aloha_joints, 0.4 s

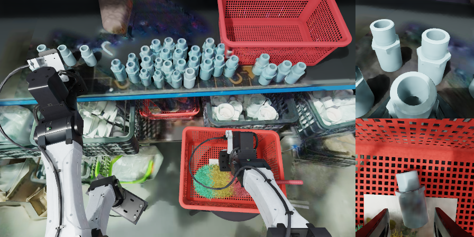R joints 28 97 51 -22 -1 -2, 313 -60 16, 32 18 -93, 50 -86 0, 42. L joints 45 52 51 -19 -6 -2, 224 475 299, 60 73 -33, 77 -64 -1, 34. Camera 46 10 800, 37 20 -91, 47 -88 0
[0.779, 0.910, 0.894, -0.323, -0.098, -0.028, 0.35, 0.487, 1.699, 0.895, -0.390, -0.012, -0.035, 0.43]

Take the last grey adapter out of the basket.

[0.786, 0.907, 0.891, -0.334, -0.085, -0.026, 0.00, 0.487, 1.737, 0.876, -0.330, -0.014, -0.041, 0.50]
